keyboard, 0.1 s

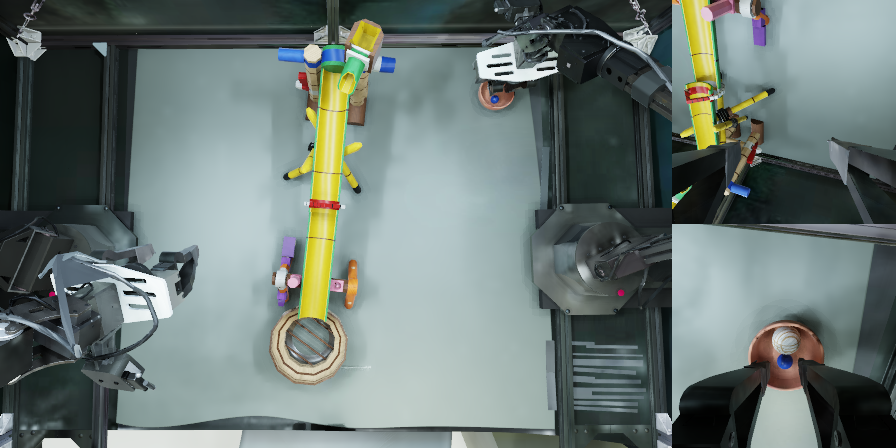R 309 809 313, 0 100 1, 99 0 11, 21. L -208 570 7, 28 89 35, -96 29 3, 61. Camera 854, 0 100 7, 100 0 0

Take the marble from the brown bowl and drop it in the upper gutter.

R> f2 x1
